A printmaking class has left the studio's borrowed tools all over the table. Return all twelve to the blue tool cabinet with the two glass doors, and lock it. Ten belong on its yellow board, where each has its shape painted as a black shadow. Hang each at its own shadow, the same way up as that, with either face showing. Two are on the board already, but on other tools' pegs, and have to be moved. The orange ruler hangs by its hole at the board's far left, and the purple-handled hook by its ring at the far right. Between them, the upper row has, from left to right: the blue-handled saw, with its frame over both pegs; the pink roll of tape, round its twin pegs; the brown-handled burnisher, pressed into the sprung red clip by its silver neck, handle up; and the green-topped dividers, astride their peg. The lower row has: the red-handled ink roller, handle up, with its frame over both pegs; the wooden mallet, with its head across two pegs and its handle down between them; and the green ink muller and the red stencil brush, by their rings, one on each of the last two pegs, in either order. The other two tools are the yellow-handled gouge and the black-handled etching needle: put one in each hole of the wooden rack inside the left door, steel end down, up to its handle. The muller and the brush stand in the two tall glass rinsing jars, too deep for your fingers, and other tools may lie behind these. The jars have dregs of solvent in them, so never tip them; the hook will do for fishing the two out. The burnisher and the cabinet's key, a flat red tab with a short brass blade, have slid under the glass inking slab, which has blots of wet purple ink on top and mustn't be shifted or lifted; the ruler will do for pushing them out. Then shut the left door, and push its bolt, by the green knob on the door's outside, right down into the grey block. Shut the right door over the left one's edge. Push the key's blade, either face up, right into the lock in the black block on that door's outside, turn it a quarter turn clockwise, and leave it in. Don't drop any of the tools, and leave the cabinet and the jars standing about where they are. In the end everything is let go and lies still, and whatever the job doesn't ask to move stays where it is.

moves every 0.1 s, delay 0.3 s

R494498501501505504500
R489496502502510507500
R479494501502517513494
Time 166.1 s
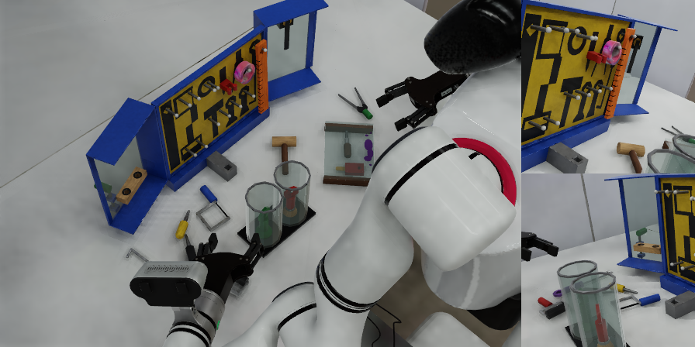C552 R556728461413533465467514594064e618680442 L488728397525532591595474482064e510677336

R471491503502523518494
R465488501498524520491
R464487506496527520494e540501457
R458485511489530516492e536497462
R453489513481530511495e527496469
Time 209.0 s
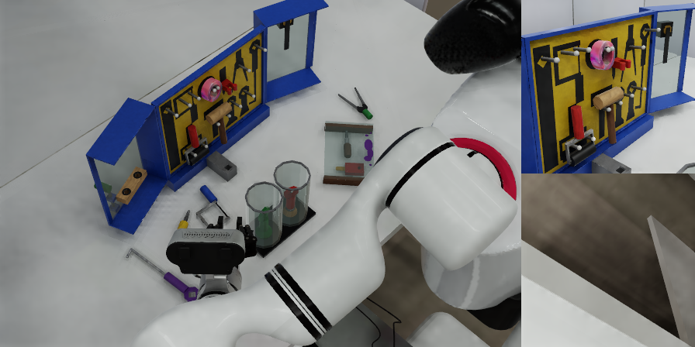C552 R594759451441580506492501400021e670645447 L486724402505542591600500495022e485639306

R485501497
R483501497
R483501497
R483500497
R483500498
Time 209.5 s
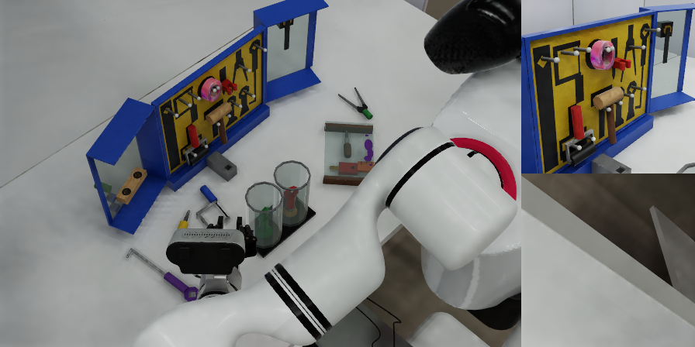C552 R584759452441580506491501400021e670653439 L486724402505542591600500495022e485639306

R483500499
R483500499
R482499499
R482499499
R482499500
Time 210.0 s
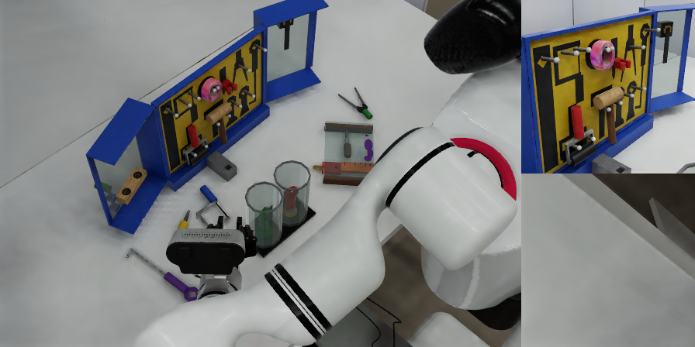C552 R576759452441580506491500400021e667660433 L486724402505542591600500495022e485639306

R482499500
R500500500
R500500500500500500490
R504503501
hold
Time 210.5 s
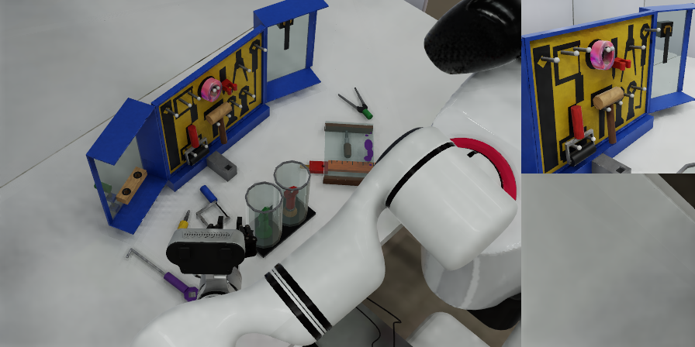C552 R573758452441580505491500400021e664664432 L486724402505542591600500495022e485639306

R502500499
hold
hold
hold
hold
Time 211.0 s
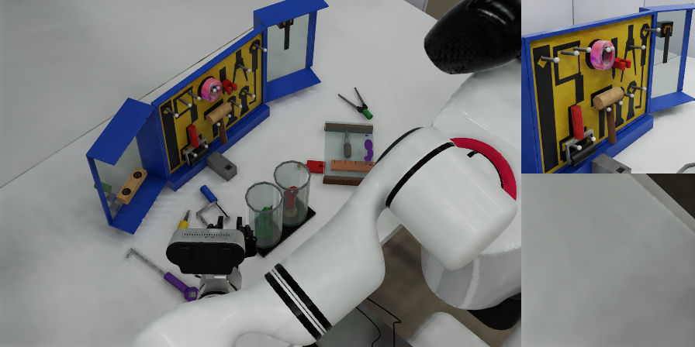C552 R573759452442581506491500400021e664663432 L486724402505542591600500495022e485639306

R498498497
R495496495499499499490
R492497497
R489499501
R486499501
R485499501
R484500501
R483499502
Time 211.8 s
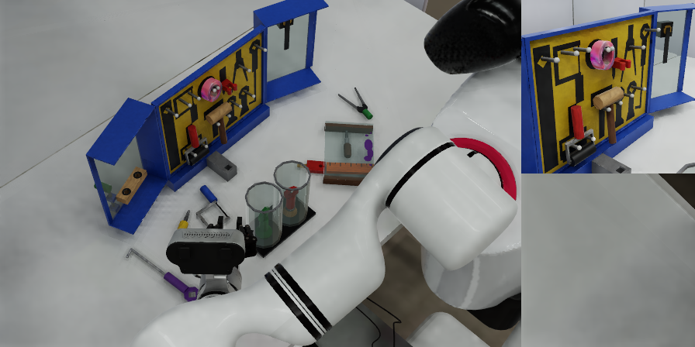C552 R570758451443582504491499400021e662665431 L486724402505542591600500495022e485639306

R484500502
R485500501
R486500501
R486500501
R492500501
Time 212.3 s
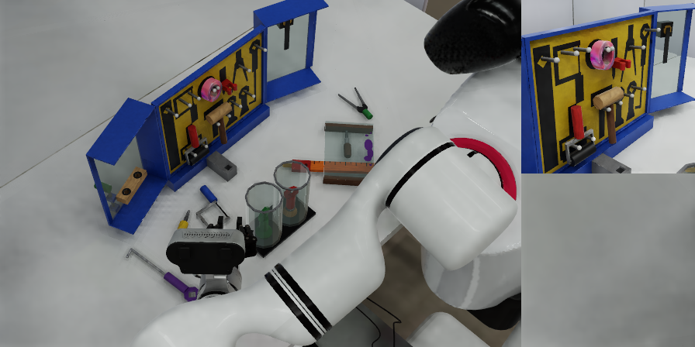C552 R562758452442582504492499400021e657670431 L486724402505542591600500495022e485639306

R497500501
hold
hold
hold
hold
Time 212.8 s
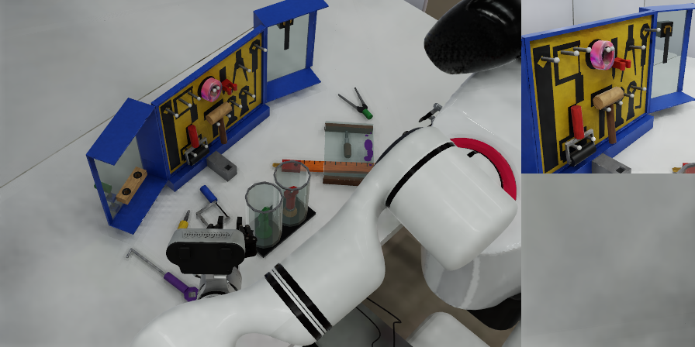C552 R558758452442581504492499400022e655671432 L486724402505542591600500495022e485639306

R510501499
R520501498
R532502497500500500490
R537502497
R541503498501501500490
R541503498
R537503498
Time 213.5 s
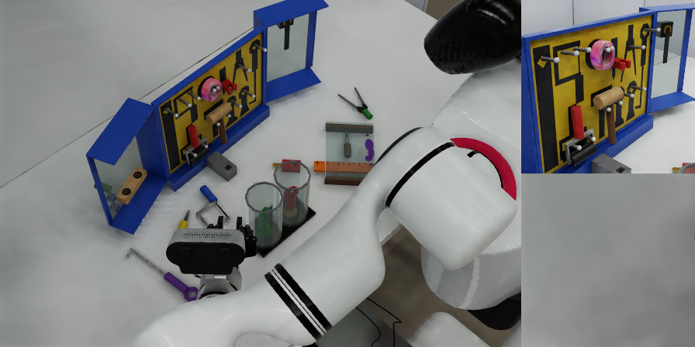C552 R569758451441581504492499400021e661665432 L486724402505542591600500495022e485639306

R532502500500500500490
R519501508
R511500519
R505500529
R503500535
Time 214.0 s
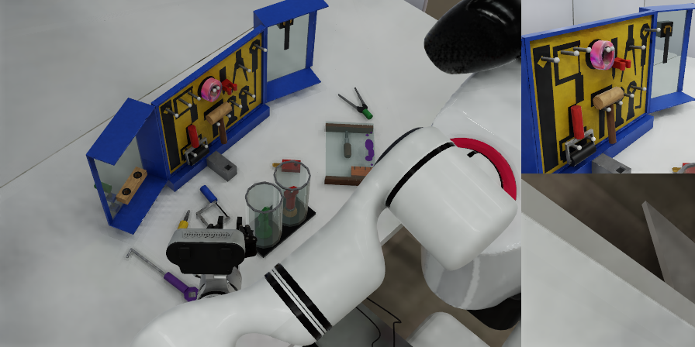C552 R584759450440580504491499400022e668653441 L486724402505542591600500495022e485639306

R502499538
R501499532504499499490
R493500514
R486500504
R484501499
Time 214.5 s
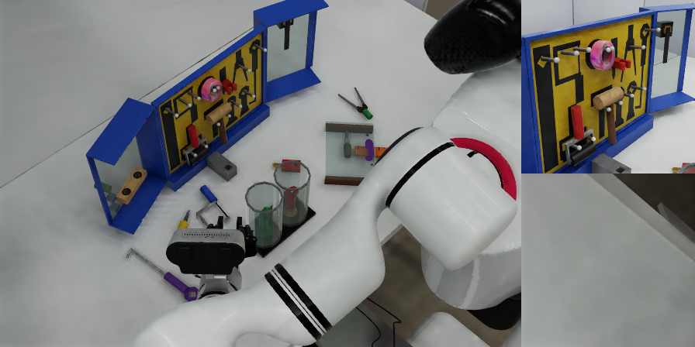C552 R586759464441580505490500400021e662646459 L486724402505542591600500495022e485639306

R486502495
R485501495
R485501495e498514490
R484502495e495512494
R482500499
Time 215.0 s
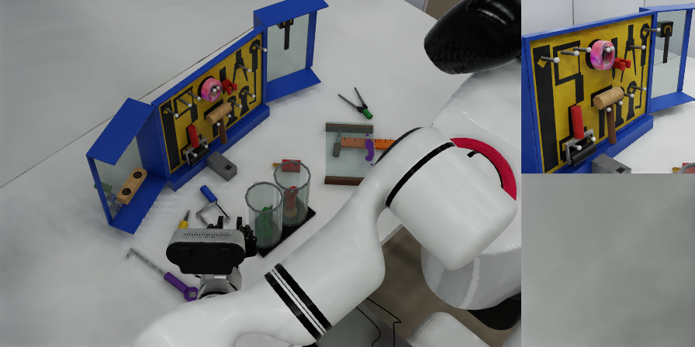C552 R578759467441580507491501400021e662651456 L486724402505542591600500495022e485639306

R483500498
R484500498
R483500498
R500500500
R500500500
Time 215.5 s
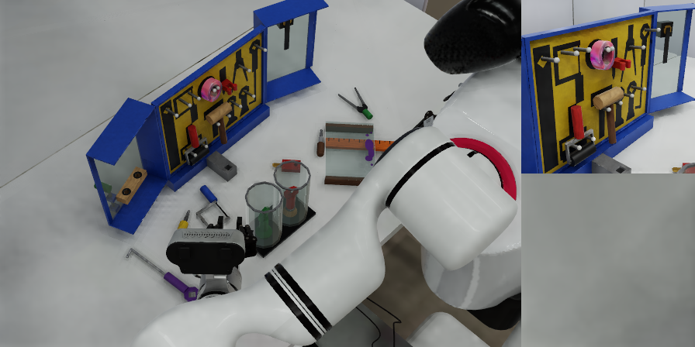C552 R572758467441580506490501400022e660656453 L486724402505542591600500495022e485639306

R494497501
R497498500
hold
Re501503496
Re501503495
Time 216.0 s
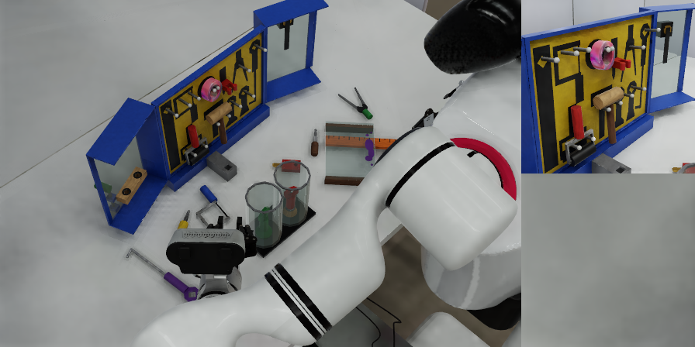C552 R571758467441580506491501400022e660656453 L486724402505542591600500495022e485639306

R500501497
hold
hold
hold
hold
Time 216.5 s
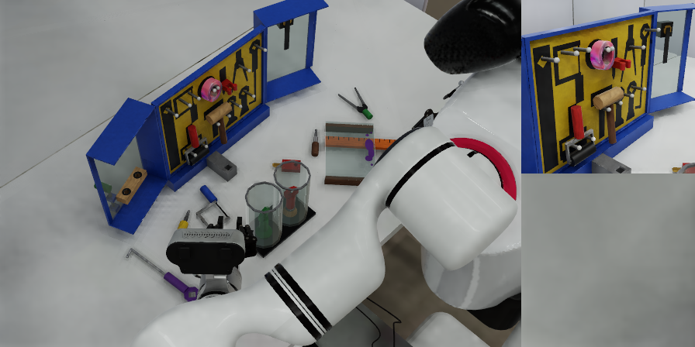C552 R571758467441580506491500400022e660656453 L486724402505542591600500495022e485639306

hold
hold
R496500500e498505496
R491500499500499498490e495508498
R488500498
R486499499
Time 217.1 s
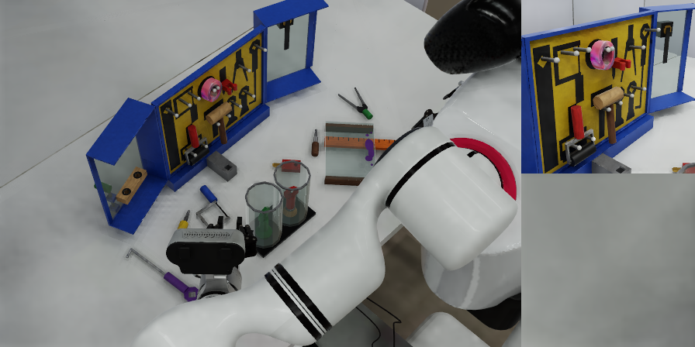C552 R571758467441580506491501400022e660657452 L486724402505542591600500495022e485639306

R486499500
R487500500
R487500501
R488500501
R492499501
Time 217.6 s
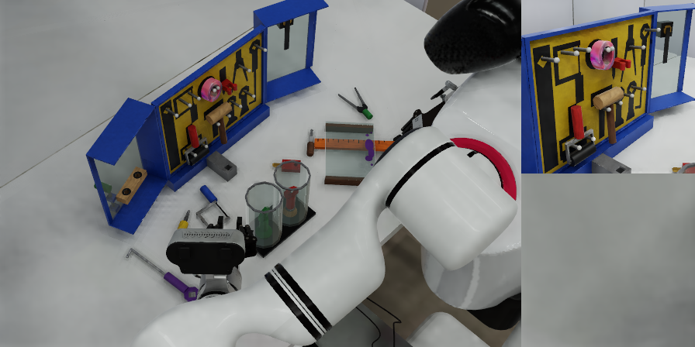C552 R565758467442581505492500400022e657661451 L486724402505542591600500495022e485639306

R497500500
R500500501
hold
hold
R505500501
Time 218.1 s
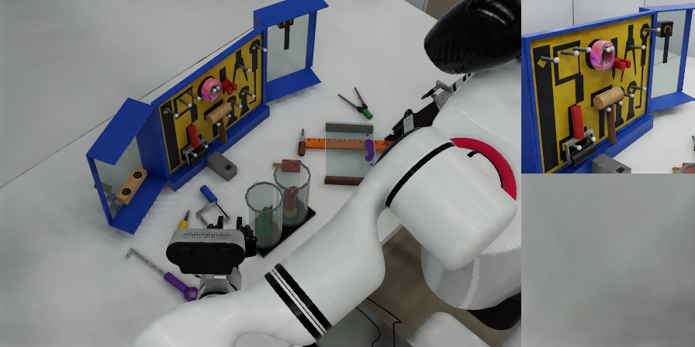C552 R562758467442581505492500400022e655662451 L486724402505542591600500495022e485639306

R510500500
R517500498
R520499498
R523499499499500499490
R525498499
R526497500500500499490
R527497500
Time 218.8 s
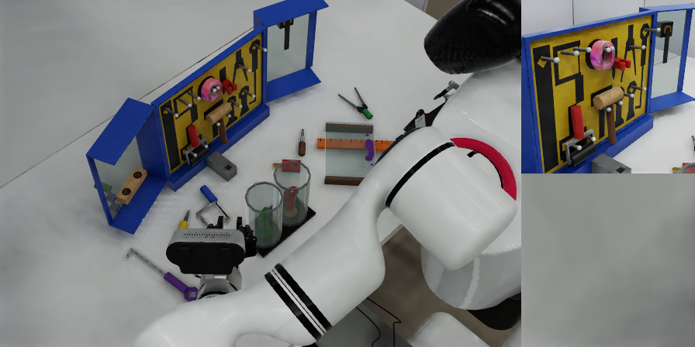C552 R570758466442581504492500400022e659657452 L486724402505542591600500495022e485639306

R526497500500500498490
R526497500e508481506
R520498499
R516499500
R512497503
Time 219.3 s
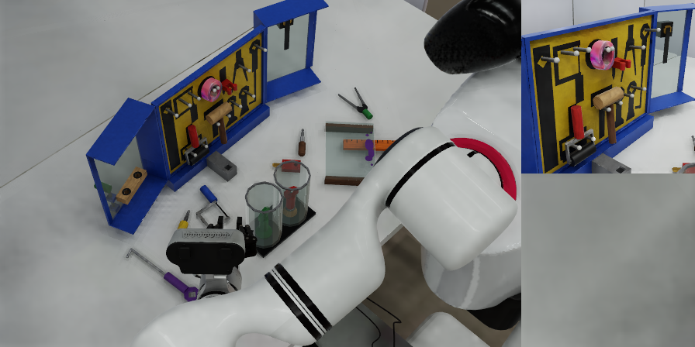C552 R582757465444583504493500400022e664648456 L486724402505542591600500495022e485639306

R513497504501500499490
R520497503e493481517
R527496500
R524492508503498500490e505484502
R518491506e512488493
